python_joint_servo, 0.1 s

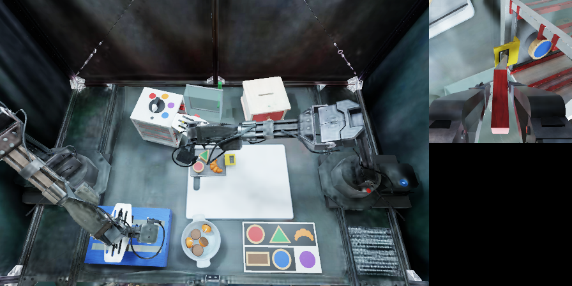R joints -5 32 -15 -39 60 -57, 171 75 126, 56 22 -80, 23 88 41, 15. L joints -41 -2 38 0 53 -40, -187 265 65, 0 1 -100, 100 -3 0, 40. Camera -255 -14 878, 42 1 -91, 1 -100 -1
right.servo_j([-0.090, 0.550, -0.269, -0.688, 1.042, -0.995])
right.gripper.move(0.015)
left.servo_j([-0.712, -0.032, 0.669, 0.005, 0.925, -0.703])
left.gripper.move(0.040)

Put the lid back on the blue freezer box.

right.servo_j([-0.079, 0.513, -0.232, -0.688, 1.042, -0.987])
right.gripper.move(0.000)
left.servo_j([-0.712, -0.091, 0.620, 0.005, 1.028, -0.705])
